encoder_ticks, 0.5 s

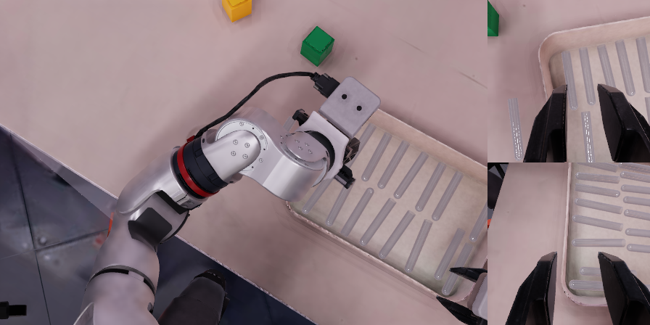R joints -29 -70 20 -4 31 5 75, 252 -137 85, 5 76 -65, 99 4 13, 32. L joints -54 28 -19 -1 -112 66 78, 354 58 81, 59 -18 -79, -20 -98 7, 24. Camera 70 41 922, 22 13 -97, 49 -87 0
1722,1254,2281,2000,2403,2104,2901,32,1432,2370,1835,2032,775,2802,2940,24

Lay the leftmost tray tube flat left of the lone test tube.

1752,1284,2306,1990,2366,2083,2858,32,1490,2372,1877,2007,824,2764,2881,23
